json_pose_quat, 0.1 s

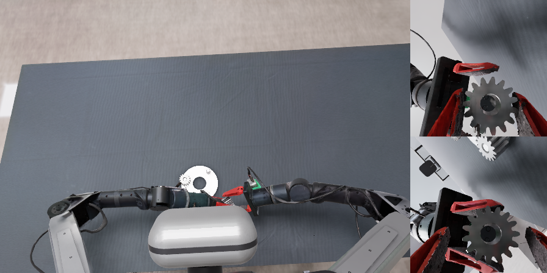R 282 -92 124, -2 91 -42, -62 -34 -70, 62. L 284 -80 117, -5 -90 -44, 53 35 -77, 42. Camera 75 -12 1193, 39 -1 -92, -7 -100 -2
{"right": {"position": [0.282, -0.092, 0.124], "rotation": [0.505, -0.797, 0.275, 0.185], "gripper": 0.062}, "left": {"position": [0.284, -0.080, 0.117], "rotation": [0.125, 0.244, 0.813, -0.514], "gripper": 0.042}}

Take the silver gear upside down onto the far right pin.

{"right": {"position": [0.284, -0.094, 0.122], "rotation": [0.501, -0.800, 0.274, 0.184]}, "left": {"position": [0.282, -0.081, 0.120], "rotation": [0.123, 0.243, 0.811, -0.519], "gripper": 0.026}}
